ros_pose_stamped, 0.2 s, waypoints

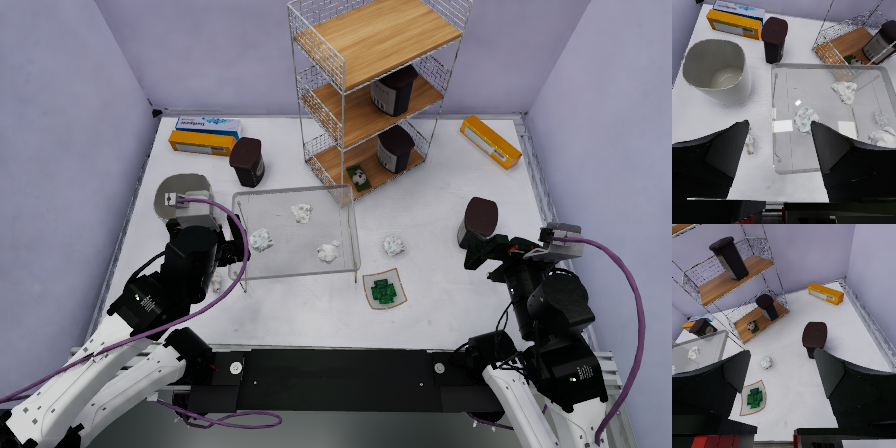R 182 -293 287, 100 2 -9, -1 -96 -27, 91. L 226 231 229, 92 -1 -39, 2 -100 8, 79. Camera -156 -10 940, 49 2 -87, 0 -100 -2
right_pose: {position: {x: 0.1817, y: -0.2926, z: 0.2868}, orientation: {x: -0.733, y: 0.093, z: -0.667, w: 0.096}}
right_gripper: {position: 0.0914}
left_pose: {position: {x: 0.2261, y: 0.2306, z: 0.2293}, orientation: {x: 0.833, y: 0.032, z: 0.552, w: 0.029}}
left_gripper: {position: 0.0794}

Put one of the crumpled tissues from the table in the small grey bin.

right_pose: {position: {x: 0.1817, y: -0.2926, z: 0.2869}, orientation: {x: -0.733, y: 0.093, z: -0.667, w: 0.096}}
left_pose: {position: {x: 0.2301, y: 0.1954, z: 0.2393}, orientation: {x: 0.852, y: 0.032, z: 0.521, w: 0.025}}
